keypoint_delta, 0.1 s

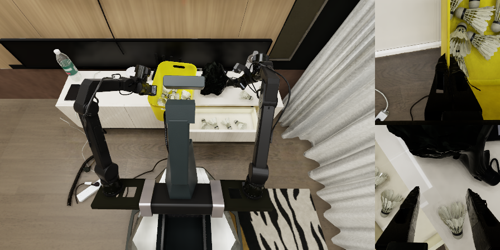R 286 802 718, -43 80 42, 56 -12 82, 53. L -200 770 633, 14 82 56, 99 -5 -16, 3. Camera 950, 0 88 48, 100 0 0

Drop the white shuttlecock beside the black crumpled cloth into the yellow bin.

R538523500495499495502500502 L500500500496500501504500499
